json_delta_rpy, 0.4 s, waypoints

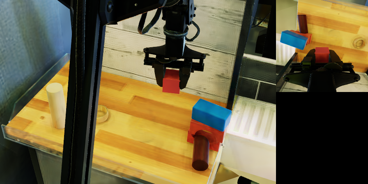R 363 39 124, 0 -1 -100, -24 97 -1, 29. Camera -144 -138 534, 70 33 -64, 43 -90 0

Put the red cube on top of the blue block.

{"arm": {"position": {"x": -2.9, "y": -42.7, "z": 11.3}, "rotation": {"roll": 0.2, "pitch": -0.1, "yaw": -11.8}, "grip": 0.00}}
